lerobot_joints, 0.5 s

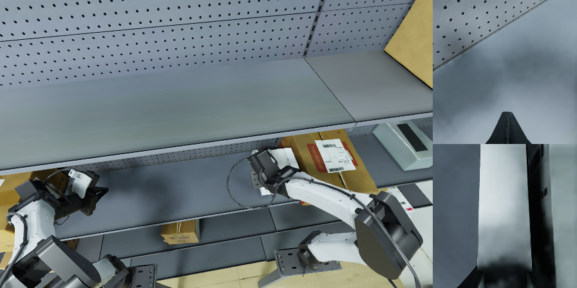R joints 30 76 42 -25 23 19, 298 -211 91, 60 -10 -79, 4 -99 15, 26. L joints 42 71 48 -51 50 70, 260 369 154, 64 -46 -62, -58 -82 1, 0. Camera -96 -7 807, 62 -4 -78, -10 -99 -2
{"right_j1.pos": 30.1, "right_j2.pos": 75.5, "right_j3.pos": 41.5, "right_j4.pos": -25.3, "right_j5.pos": 22.9, "right_j6.pos": 19.0, "right_grip.pos": 26, "left_j1.pos": 41.7, "left_j2.pos": 71.2, "left_j3.pos": 48.3, "left_j4.pos": -51.5, "left_j5.pos": 50.2, "left_j6.pos": 69.6, "left_grip.pos": 0}

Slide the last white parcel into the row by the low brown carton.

{"right_j1.pos": 29.4, "right_j2.pos": 74.6, "right_j3.pos": 38.9, "right_j4.pos": -21.5, "right_j5.pos": 24.4, "right_j6.pos": 18.3, "right_grip.pos": 0, "left_j1.pos": 41.7, "left_j2.pos": 71.2, "left_j3.pos": 48.3, "left_j4.pos": -51.5, "left_j5.pos": 50.2, "left_j6.pos": 69.6, "left_grip.pos": 0}
